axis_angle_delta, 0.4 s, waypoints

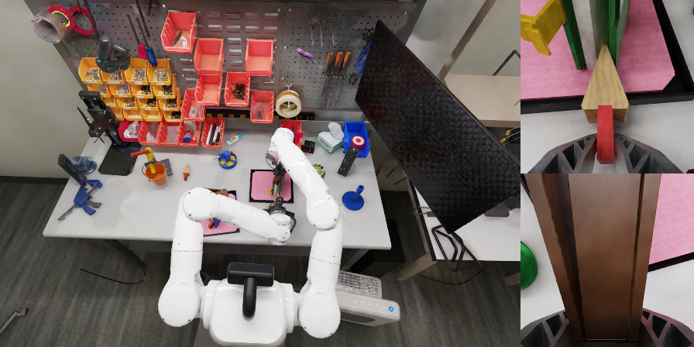R 632 -98 129, 29 -8 -95, 29 96 1, 32. L 453 -79 33, 66 0 -75, -4 -100 -3, 10. Camera -113 -34 1198, 54 3 -84, 7 -100 1

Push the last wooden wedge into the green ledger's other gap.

right position: 0.0 0.0 0.0; rotation: -0.01 0.96 0.28 0.1; gripper: 0.0
left position: 0.4 -0.3 0.1; rotation: -0.51 -0.66 -0.56 0.5; gripper: 0.0
